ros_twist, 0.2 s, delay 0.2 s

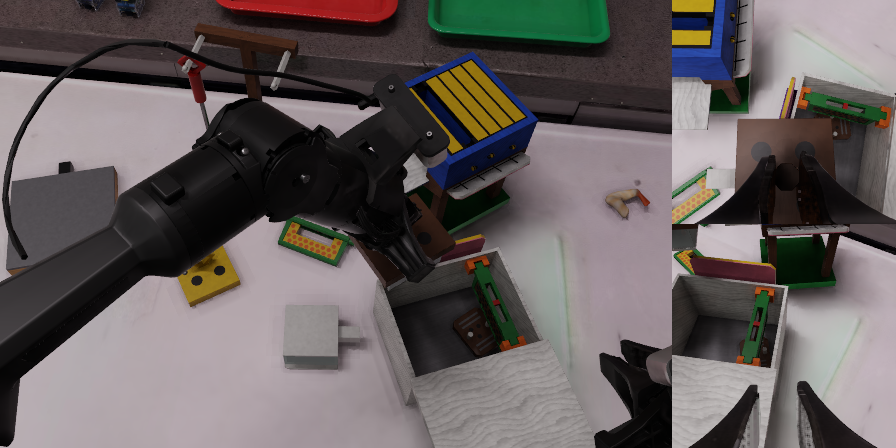R 225 -210 194, 68 42 -60, 53 -85 0, 19. L 327 -10 235, 37 -46 -81, -79 -61 -1, 13. Camera 2 15 752, 51 6 -86, 11 -99 0

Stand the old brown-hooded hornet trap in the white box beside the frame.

right_twist: {linear: {x: 0.000, y: 0.000, z: 0.000}, angular: {x: 0.00, y: 0.00, z: 0.00}}
right_gripper: {position: 0.020}
left_twist: {linear: {x: -0.045, y: -0.057, z: -0.046}, angular: {x: -0.02, y: 0.00, z: -0.29}}
left_gripper: {position: 0.000}
